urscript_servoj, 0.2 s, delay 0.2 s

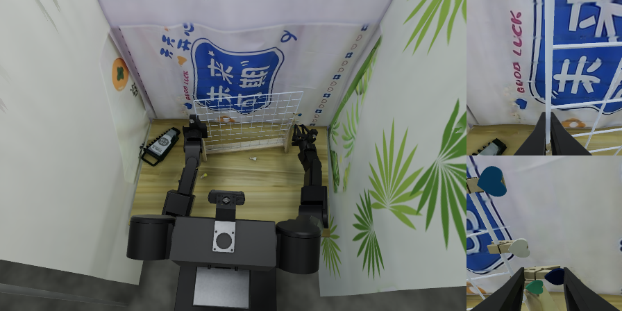R joints -29 21 7 -46 -33 25 -12, 639 -314 237, 98 21 5, 22 -94 -26, 37. L joints 19 -1 -11 97 -1 14 -35, 568 169 364, 99 6 -14, 6 -100 0, 4. Camera -138 -29 1365, 47 2 -88, 6 -100 1
servoj([-0.5143, 0.3591, 0.1254, -0.8052, -0.5677, 0.4308, -0.2021]) # right
rq_move(161) # right
servoj([0.3390, -0.0240, -0.1995, 1.6891, -0.0200, 0.2474, -0.6039]) # left
rq_move(245) # left

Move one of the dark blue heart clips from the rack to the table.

servoj([-0.5199, 0.3692, 0.1240, -0.7940, -0.5742, 0.4378, -0.2052]) # right
rq_move(189) # right
rq_move(255) # left
